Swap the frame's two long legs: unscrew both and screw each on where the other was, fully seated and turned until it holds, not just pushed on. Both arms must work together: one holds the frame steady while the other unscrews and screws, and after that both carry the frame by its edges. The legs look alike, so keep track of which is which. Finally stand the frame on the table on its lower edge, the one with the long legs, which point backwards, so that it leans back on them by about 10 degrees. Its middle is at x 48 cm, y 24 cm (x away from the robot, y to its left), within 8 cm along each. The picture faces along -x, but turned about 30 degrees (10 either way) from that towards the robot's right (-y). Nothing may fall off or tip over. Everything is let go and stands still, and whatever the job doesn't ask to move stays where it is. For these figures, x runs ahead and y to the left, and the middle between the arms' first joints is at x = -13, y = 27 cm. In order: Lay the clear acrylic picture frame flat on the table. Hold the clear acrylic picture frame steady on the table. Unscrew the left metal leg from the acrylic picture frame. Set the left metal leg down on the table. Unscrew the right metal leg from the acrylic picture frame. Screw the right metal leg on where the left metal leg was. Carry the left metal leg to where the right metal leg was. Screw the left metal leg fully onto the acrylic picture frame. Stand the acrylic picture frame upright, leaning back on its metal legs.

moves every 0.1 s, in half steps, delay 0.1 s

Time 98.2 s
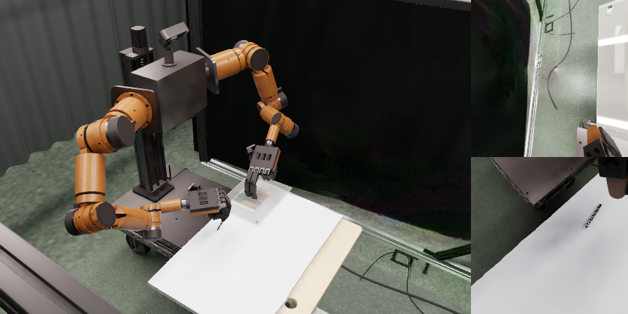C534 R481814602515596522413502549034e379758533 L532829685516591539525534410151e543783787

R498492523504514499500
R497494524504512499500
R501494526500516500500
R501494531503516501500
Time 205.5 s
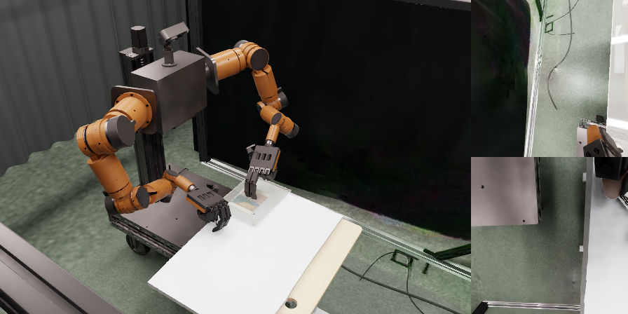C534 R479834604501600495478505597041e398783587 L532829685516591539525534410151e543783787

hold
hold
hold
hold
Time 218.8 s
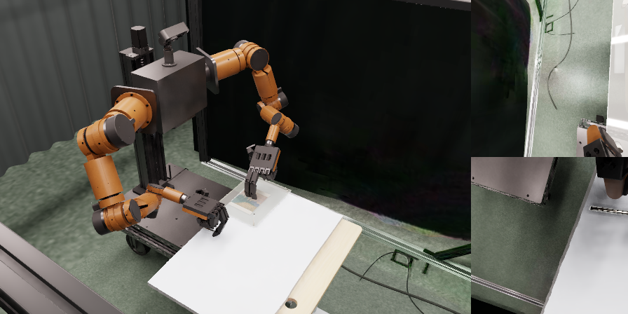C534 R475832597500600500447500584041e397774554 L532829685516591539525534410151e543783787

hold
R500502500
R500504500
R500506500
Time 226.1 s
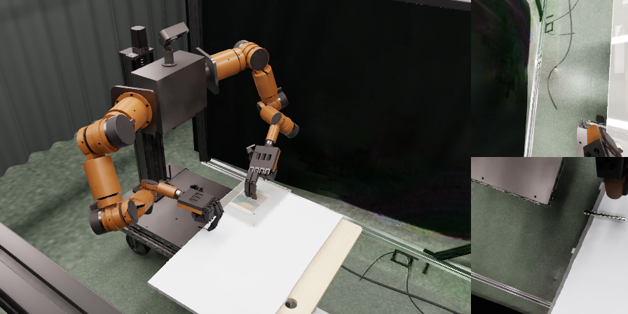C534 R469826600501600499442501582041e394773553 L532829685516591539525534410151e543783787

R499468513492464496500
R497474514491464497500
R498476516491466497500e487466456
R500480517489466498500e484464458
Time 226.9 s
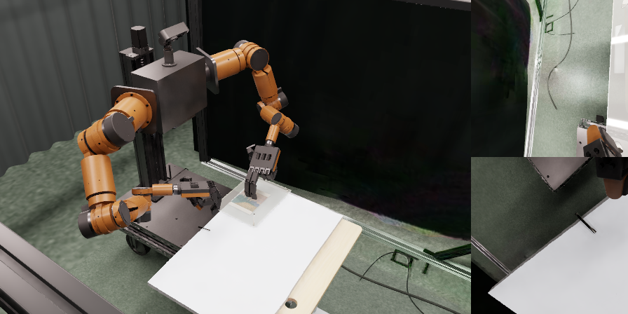C534 R468816609507599487409512539041e393757533 L532829685516591539525534410151e543783787

R497492514486468500500e485464471
R495494511485470503490
R493494512483468504490
R492498510482468502500
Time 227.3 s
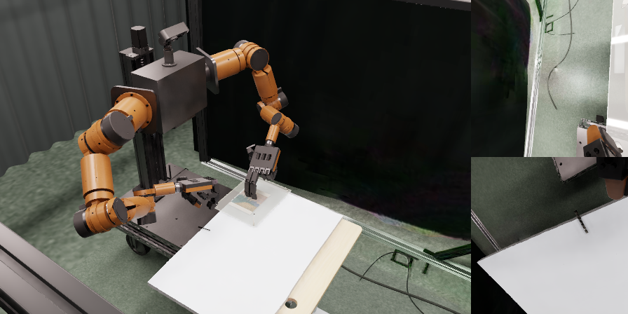C534 R466814613510597478402513512031e393748527 L532829685516591539525534410151e543783787

R491500508482470502500
R490500507482470505492
R491502504482470505492
R489506502481470503500
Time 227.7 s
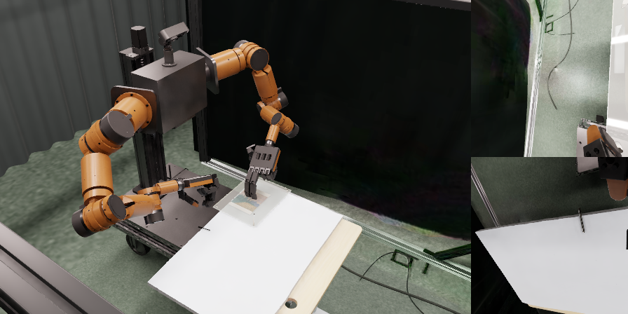C534 R463815615513594467401509486023e393742523 L532829685516591539525534410151e543783787

R487508502479470505500
R487508502479472505495
R487508502479472505495
R484510501478472507500
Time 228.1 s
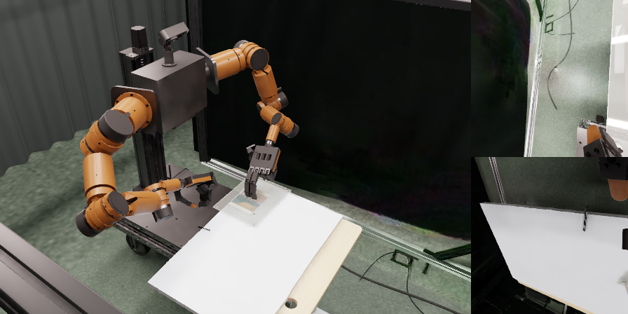C534 R460818616518588456407500463017e396738522 L532829685516591539525534410151e543783787

R486510500477472506500e519496504
R484512501477474506500e529490504
R482514498478472507500
R490506500483486504500
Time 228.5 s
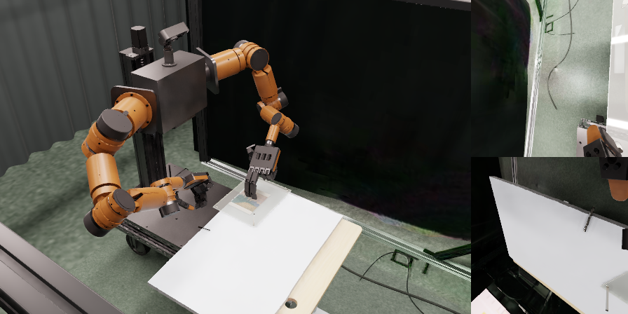C534 R456821616524581447418488444017e402736523 L532829685516591539525534410151e543783787

R494504499481488501500
R487512499473478504500e511544524
R498512494471474500500e521540527
R486514500476476507500
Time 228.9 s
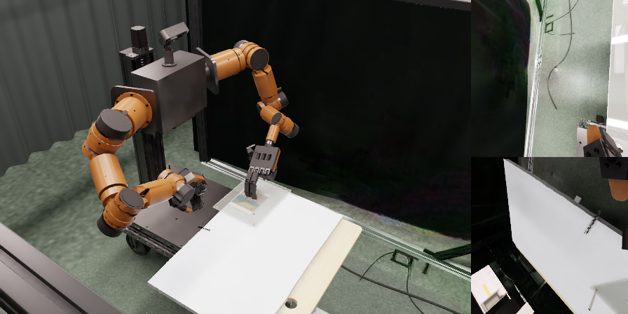C534 R452824615530573438428475436017e408738527 L532829685516591539525534410151e543783787

R486514497473476506500
R488514496475476505500e538522535
R493508500488486503500e505530521
R492508503488488503500
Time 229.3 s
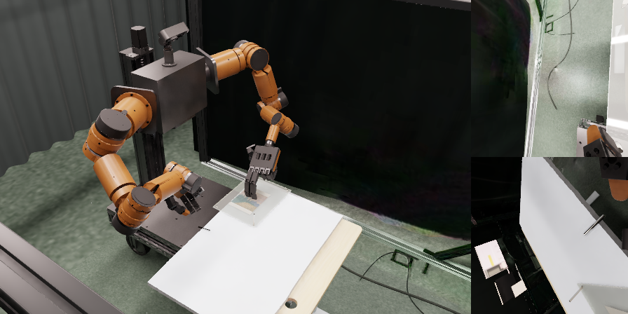C534 R449827614538562431441459431017e417742533 L532829685516591539525534410151e543783787

R489512495479480505500
R494508499485484503500
R494506499485486503500e511532531
R492510496481484503500e510540539
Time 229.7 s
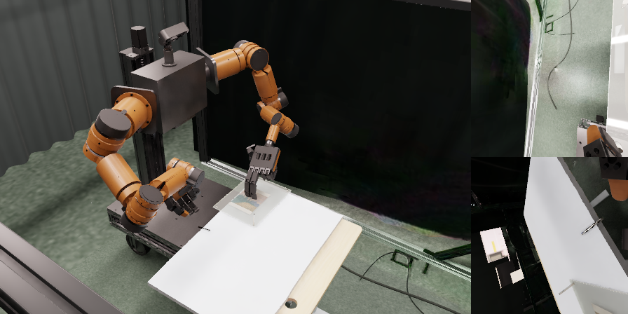C534 R447829612545553428452447430017e423745540 L532829685516591539525534410151e543783787

R492510503485488506500
R494508499483488504500
R496508498482486502500e515522536
R497506499485486503500e506528534
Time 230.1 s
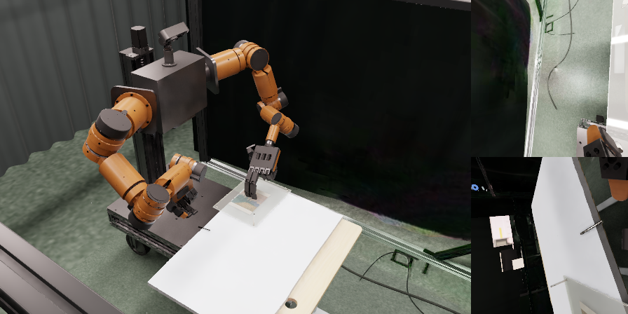C534 R446831612550545426459437434017e426749547 L532829685516591539525534410151e543783787

R494504502491492504500
R497504499489492502500
R498506497487488502500
R499506498488488503500e501522531
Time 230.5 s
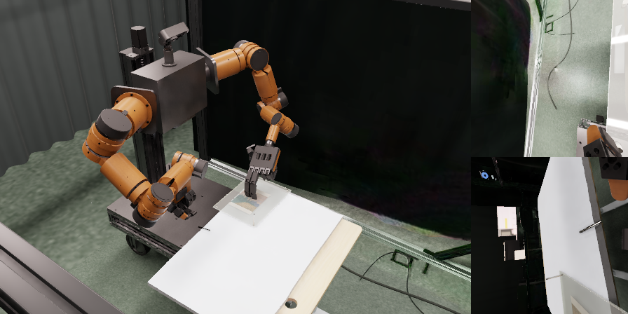C534 R445833611555539427466430437017e429753553 L532829685516591539525534410151e543783787

R499506498488492503500e496526529
R495504503492496503500
R498502501493492500500
R501504497491492501500
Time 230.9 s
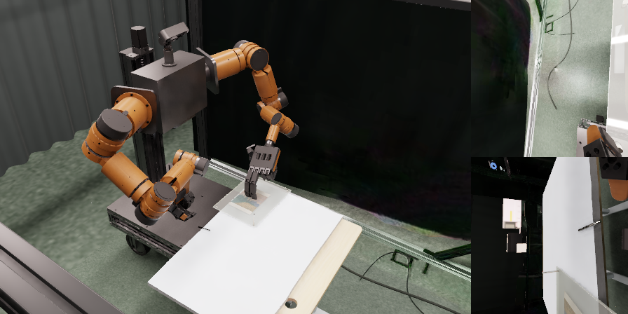C534 R445834611560534427472424441017e430756559 L532829685516591539525534410151e543783787

R499504498489494502500e500514522
R499502498491494501500e497518524
R498504501491492501500
R499504498489492502500
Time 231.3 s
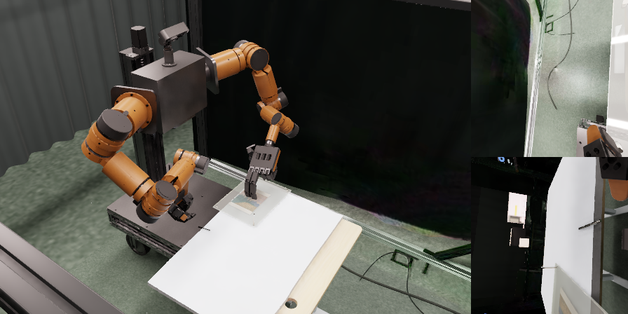C534 R444835610563530428475420445017e430758563 L532829685516591539525534410151e543783787

R500502500496496501500
R500502500496496501500
R501502497489494502500
R501502497489492502500e501512526
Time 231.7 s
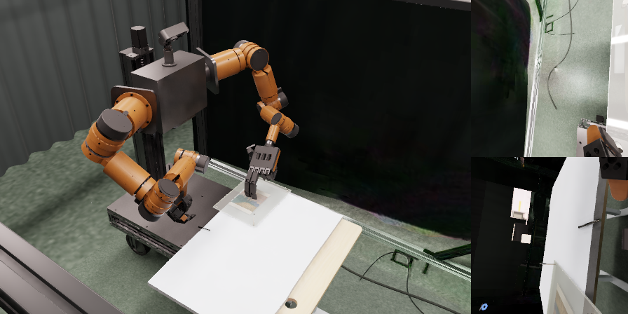C534 R444835610565526429478417449017e432758566 L532829685516591539525534410151e543783787

R502504499489492502500e497514524
R499504498489492502500
R500502500491494501500
hold
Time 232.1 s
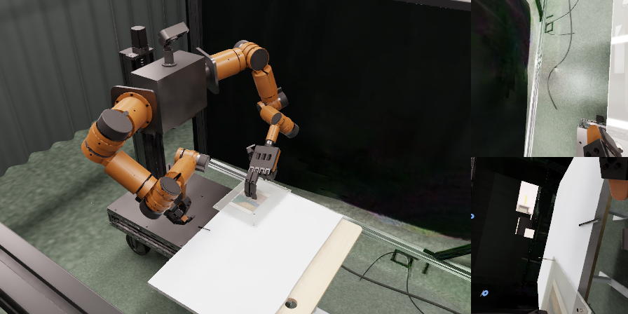C534 R444836609569522431483412455017e432760571 L532829685516591539525534410151e543783787

hold
hold
hold
R504506495491492501500
R508510490479486502500
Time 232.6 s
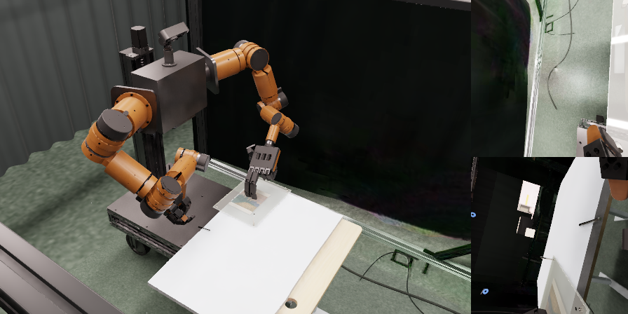C534 R445836609570520432484411457017e433760573 L532829685516591539525534410151e543783787

R509510492479488502500
R510510493485488503500
R508506494489492502500
R508504494
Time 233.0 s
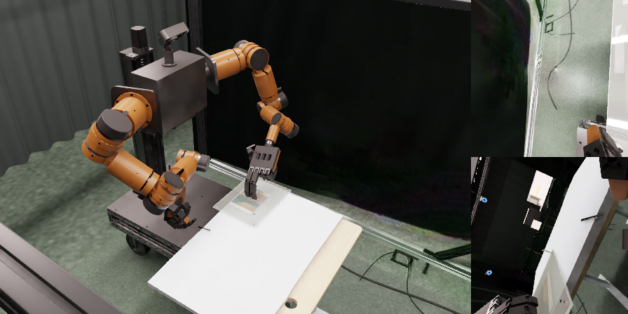C534 R447838607576513437489406468017e435760580 L532829685516591539525534410151e543783787

R510504493
R510504493e491508494
R509504496e489510495
R506504498
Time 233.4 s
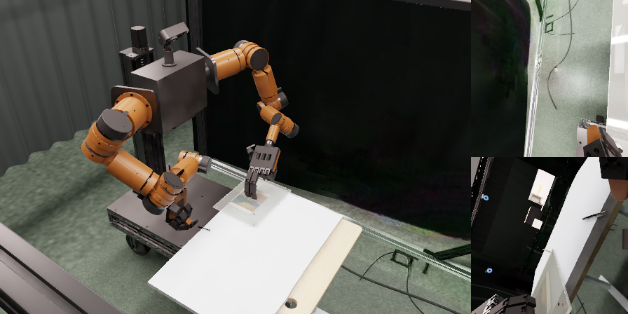C534 R449839606577512437489406469017e434761580 L532829685516591539525534410151e543783787

R505502497
R505502497
R507502496
R505500497
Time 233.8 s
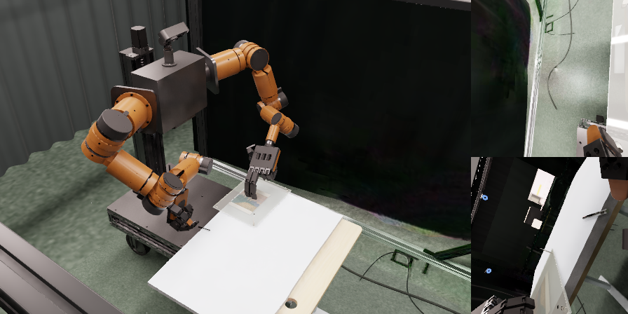C534 R450840605577512437489406469017e434761580 L532829685516591539525534410151e543783787

R504500499
R504500499
R503500498
R505500497
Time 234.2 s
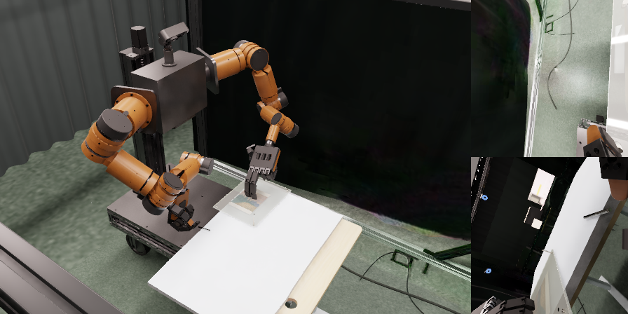C534 R451840605577512437489406469017e434761580 L532829685516591539525534410151e543783787

R506500498e492508498
R504500499e492508498
R502500499
R503500498
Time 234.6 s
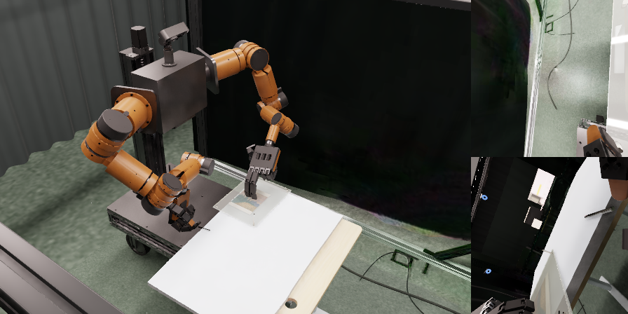C534 R452840604577512437489406469017e433761579 L532829685516591539525534410151e543783787

R503500498
R503500498
R504500499
R504500499
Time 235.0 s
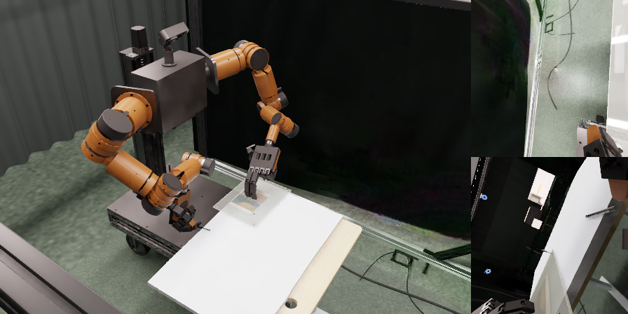C534 R453840604577512437489406469017e433761579 L532829685516591539525534410151e543783787

hold
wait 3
R502500499
R503498498
R503498498
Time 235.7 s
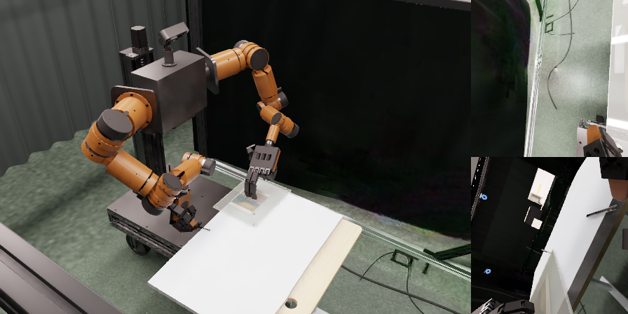C534 R454840604577512437489406469017e433761579 L532829685516591539525534410151e543783787

R504498499
R504498499
hold
R503500498
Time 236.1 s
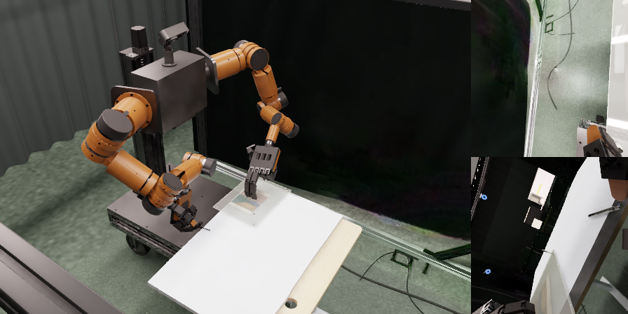C534 R454840604577512437489406469017e434761579 L532829685516591539525534410151e543783787

R505500497
R503500498
R503500498e492508498
R505500497e492508498
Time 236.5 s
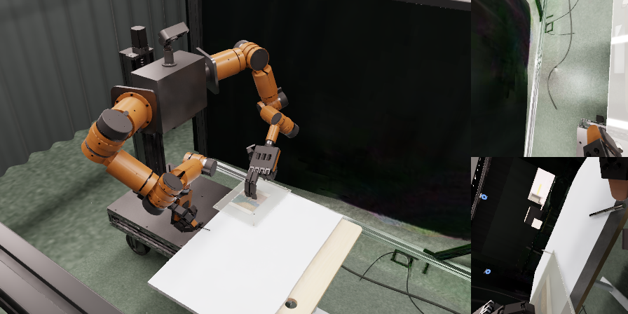C534 R455839603577512437489406469017e434761578 L532829685516591539525534410151e543783787

hold
R503500501
R504500499
R503500498
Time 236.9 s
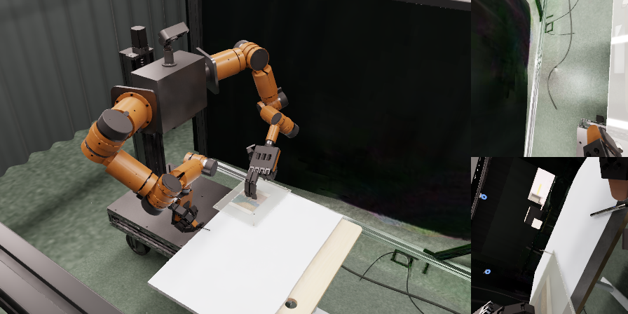C534 R456840603577512437489406469017e433761578 L532829685516591539525534410151e543783787

R503500498
R503500498
R503500498
R504500499
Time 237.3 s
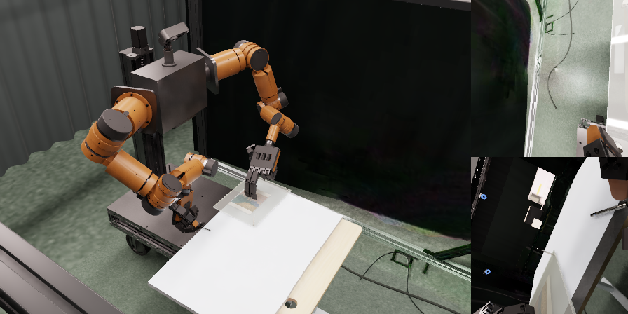C534 R457840602577512437489406469017e433761578 L532829685516591539525534410151e543783787

R506500498
hold
hold
hold
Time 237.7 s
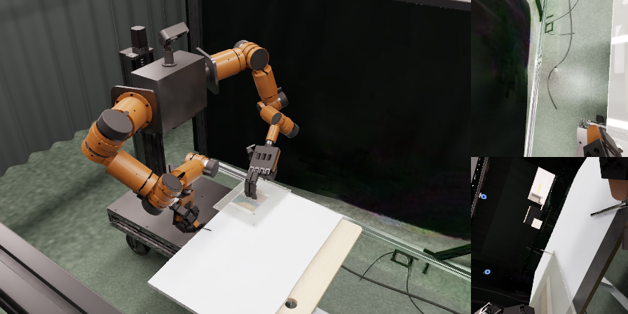C534 R457840602577512437489406469017e433761578 L532829685516591539525534410151e543783787

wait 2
R498500501500500500509
R496502501500500500509
R496502501
R497502502
R497502499
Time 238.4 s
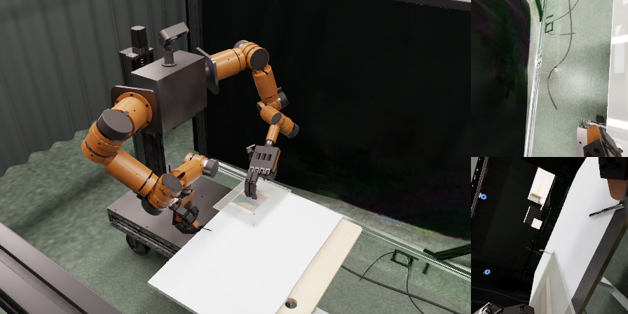C534 R457840602577512437489406469026e433761578 L532829685516591539525534410151e543783787

hold
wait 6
R502500499
R503500498
R505500497
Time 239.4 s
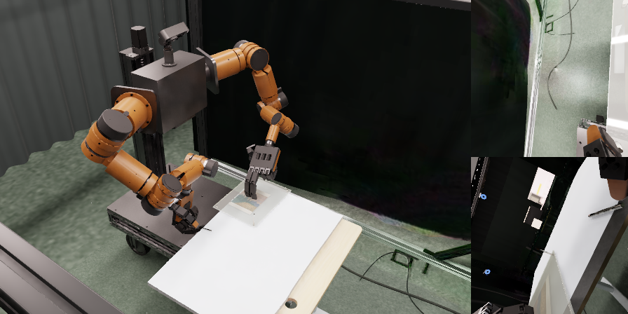C534 R457840602577512437489406469026e433761578 L532829685516591539525534410151e543783787

R505500497
R503500498
R504500499
R504500499
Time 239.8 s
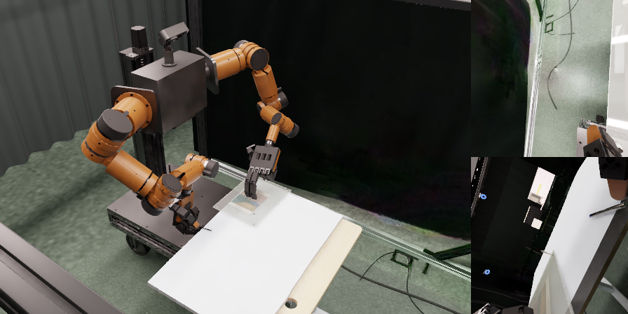C534 R458840601577512437489406469026e433761578 L532829685516591539525534410151e543783787

R503500498
R503500498
R503500498
R503500498
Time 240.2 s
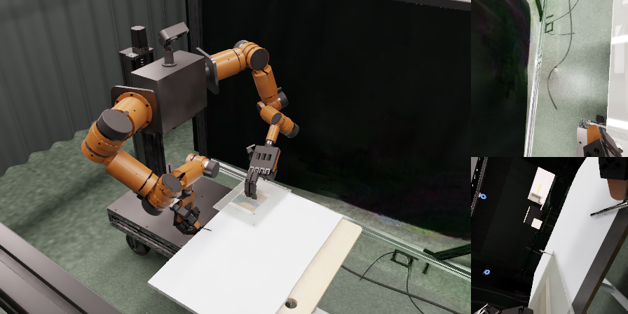C534 R458840601577512437489406469026e433761577 L532829685516591539525534410151e543783787

R503500498
R504500499
R504500499
R503500498e492508498
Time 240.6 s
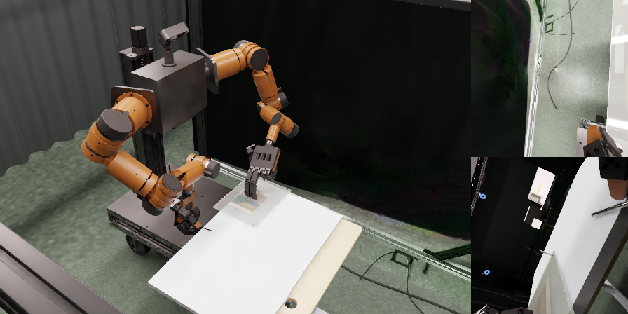C534 R459840601577512437489406469026e433761577 L532829685516591539525534410151e543783787

R503500498e492508498
R502500499
R503500498
R503500498
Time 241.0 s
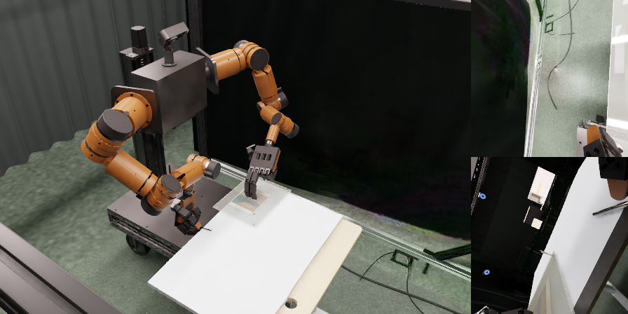C534 R460840600577512437489406469026e432762577 L532829685516591539525534410151e543783787

R504500499
R500500500
R500500500
hold
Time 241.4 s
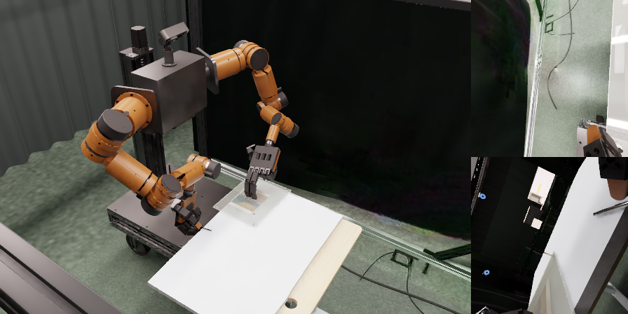C534 R460840600577512437489406469026e432762577 L532829685516591539525534410151e543783787

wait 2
R497500499
R497502499500500500492
R500502500500500500492
R502502499
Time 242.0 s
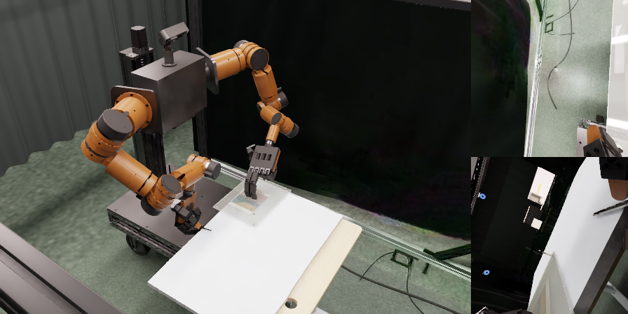C534 R460840600577512437489406469018e432762577 L532829685516591539525534410151e543783787

R501504497
R499504498500500500494
R499502498500500500494
hold
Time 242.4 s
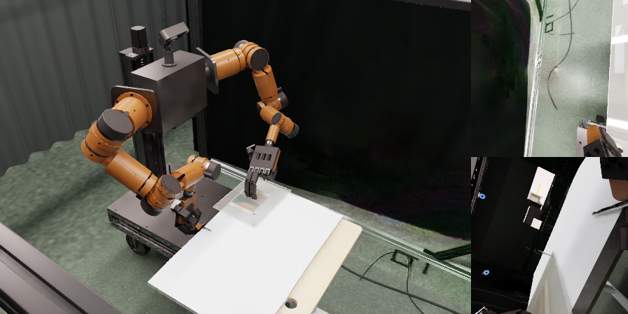C534 R460841600577512437489406469012e432762577 L532829685516591539525534410151e543783787

hold
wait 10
R497500502
R495500503
R497500502
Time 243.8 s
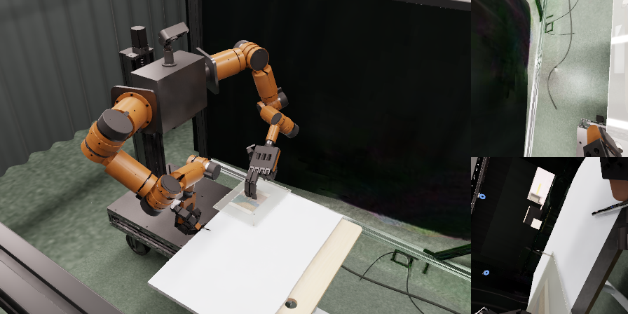C534 R460841600576512437489406469012e432762577 L532829685516591539525534410151e543783787

R497500502
R497500502
hold
hold
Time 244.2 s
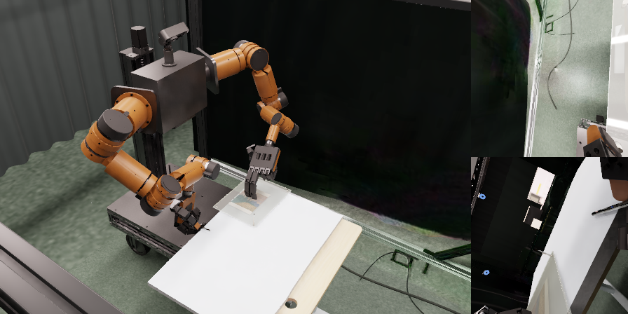C534 R459841600576512437489406469012e432762577 L532829685516591539525534410151e543783787

hold
hold
R498500501
hold
R498500501498500501506
R498500501498500501506
R500500500
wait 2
